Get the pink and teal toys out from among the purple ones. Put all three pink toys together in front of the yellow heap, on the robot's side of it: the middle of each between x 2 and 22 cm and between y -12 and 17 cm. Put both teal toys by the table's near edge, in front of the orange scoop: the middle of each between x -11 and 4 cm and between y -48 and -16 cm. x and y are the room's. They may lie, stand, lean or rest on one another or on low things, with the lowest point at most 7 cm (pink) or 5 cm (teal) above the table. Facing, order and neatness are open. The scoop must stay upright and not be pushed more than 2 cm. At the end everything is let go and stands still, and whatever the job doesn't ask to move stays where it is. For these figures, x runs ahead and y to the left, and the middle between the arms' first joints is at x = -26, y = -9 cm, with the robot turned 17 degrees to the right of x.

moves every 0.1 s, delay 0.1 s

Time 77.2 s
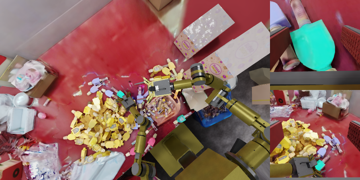C585 R498723266408536486485500599082e639738274 L467822274452567557584515553054e506746149

L500500500500500500483
L500500500500500500483
L500500500500500500483
L499498500
L499495501
L498494504
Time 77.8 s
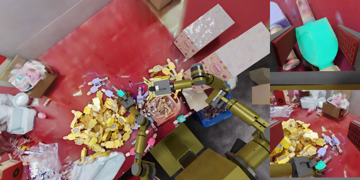C585 R498723266408536486485500599082e639738274 L467822274453568556584514553054e506745150

L496494506500501500490
L493494505500502500490
L495493506
L497487504500501500490
L498480503
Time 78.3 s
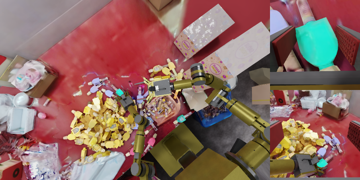C585 R498723266408536486485500599082e639738274 L465818276454568557585514551054e504742150

L499470502
L499462499e492504495
L500460498e494505495
L502460497
L502460495
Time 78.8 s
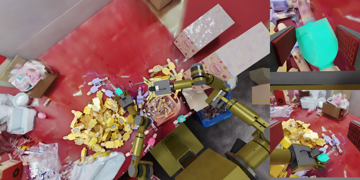C585 R498723266408536486485500599082e639738274 L465799275454568557585514551054e500742149

L502461494
L503462490
L504462487
L505466482
L507468478
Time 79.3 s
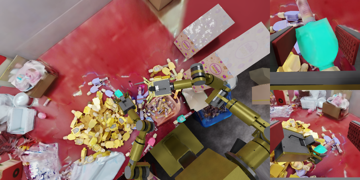C585 R498723266408536486485500599082e639738274 L467778269454568557585514551054e495741147

L505482488
L501496498
hold
hold
L505501499499502500490e500501500
L521505495497505498490e501503499
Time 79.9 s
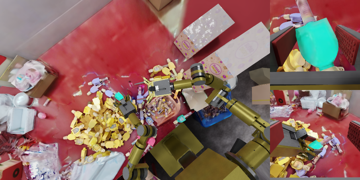C585 R498723266408536486485500599082e639738274 L469774265455568558586514550054e493742145

L543510489494510496490e502506498
L563513482492516494490e503510497
L579514473490521493490e504513496
L588514462489526494490e505514495
L596511450488530494490e505515494
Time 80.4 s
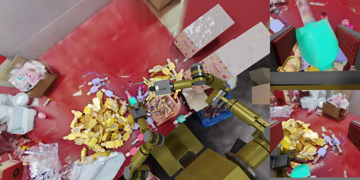C585 R498723266408536486485500599082e639738274 L505781253482581556598510516054e494747144

L596508439488533495490e507515495
L588504431490535496490e506516494
L579500425492537497490e506515493
L566497423494536499490e506514494
L550495429496532500490e506511495
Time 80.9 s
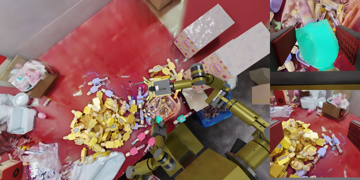C585 R498723266408536486485500599082e639738274 L551783215519590539587503450054e497754141

L537496438497528500490e505509496
L524497454498520500490e504507496
L512498474499511500490e502504498
L504499491500504500490e501502499
hold
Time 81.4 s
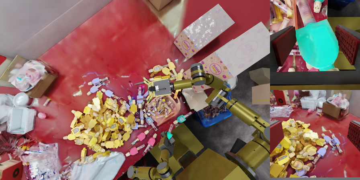C585 R498723266408536486485500599082e639738274 L562782195530592527566501425054e499758139

hold
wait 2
L501505501
L501511502
L501514502
L501509501
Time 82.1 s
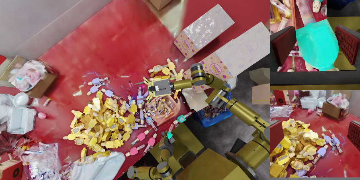C585 R498723266408536486485500599082e639738274 L563785195530591528566501425054e499760138

L501509501
L501512502
L501514502
L501509501
L501509501
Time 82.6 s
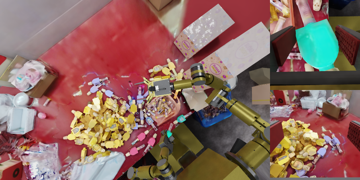C585 R498723266408536486485500599082e639738274 L563790196530591527566501425054e499763135

L501512502
L501514501
L500509501e509511494
L500509501e511512493
L503511502
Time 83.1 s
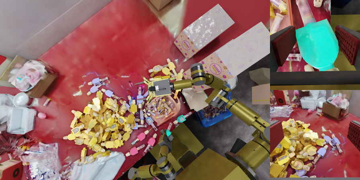C585 R498723266408536486485500599082e639738274 L563796197529592527566501425054e500767132

L502514501
L501509500
L500509500e508510493
L501512502e510512491
L502514501
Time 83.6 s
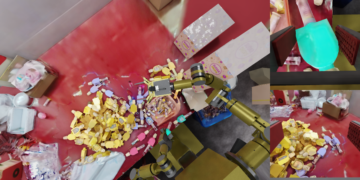C585 R498723266408536486485500599082e639738274 L564802198529592527566501425054e503771129

L501509500
L500509500
L501512501e510511491
L500514501e513513490
L502509500
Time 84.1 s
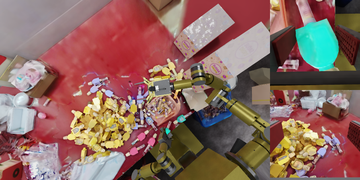C585 R498723266408536486485500599082e639738274 L564809199529592527566501425054e506775126

L501508500
L501512500
L501514500e509510489
L500509500e512509491
L502509499
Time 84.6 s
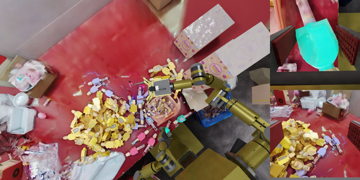C585 R498723266408536486485500599082e639738274 L565814199529592527566501425054e509778122

L501513500
L500514499
L499509499e509507492
L500507499e512507492
L502508500
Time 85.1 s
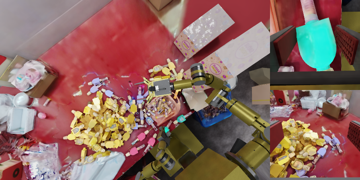C585 R498723266408536486485500599082e639738274 L565819199529592527566501425053e512781119

L500508500
L500506500
L500503500501501500514e506504495
L499501499500501500513e507504496
L500502498499499500511
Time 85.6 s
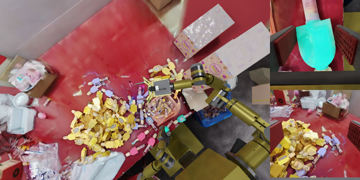C585 R498723266408536486485500599082e639738274 L565822199530591527565501424060e514783117

hold
hold
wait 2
L500495500
L500491500
L500483501
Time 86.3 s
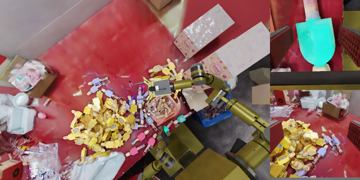C585 R498723266408536486485500599082e639738274 L564820199529592527566501425062e515782118

L500477501
L501472501501500499520
L501469501501500499520
L500468502500500500516
L500467502500500500506
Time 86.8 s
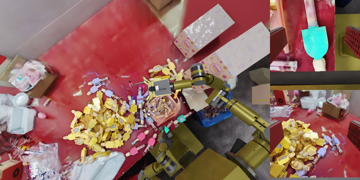C585 R498723266408536486485500599082e639738274 L565806198530592527566501425080e516778125

L501481502e493489512
L501495501e491495504
hold
hold
hold
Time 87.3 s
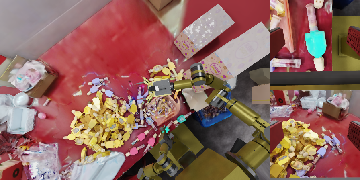C585 R498723266408536486485500599082e639738274 L565800199530591527566501425081e515775129

hold
hold
hold
hold
hold
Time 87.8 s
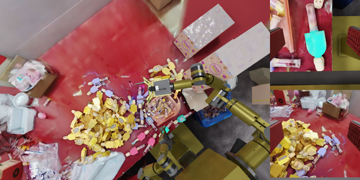C585 R498723266408536486485500599082e639738274 L565800199530591527566501425081e515775129

hold
hold
hold
hold
hold
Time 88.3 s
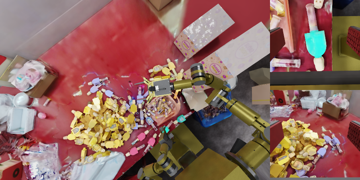C585 R498723266408536486485500599082e639738274 L565800199530591527566501425081e515775129

done
